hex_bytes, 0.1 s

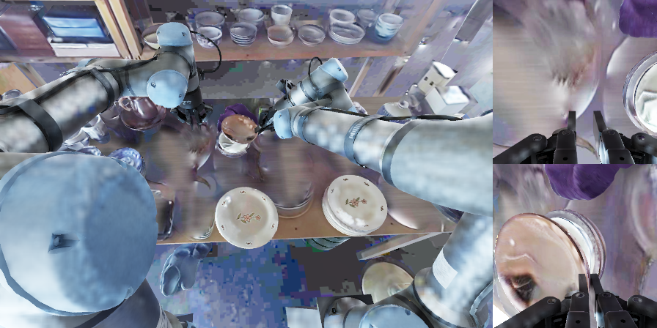R 61 619 527, -64 77 -4, 77 64 2, 6. L -156 593 517, 0 100 0, 100 0 5, 17. Camera 753, 2 85 53, 100 -3 0

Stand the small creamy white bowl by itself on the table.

7BE90B72B7F08057FBFF08068A6839800800800CAE
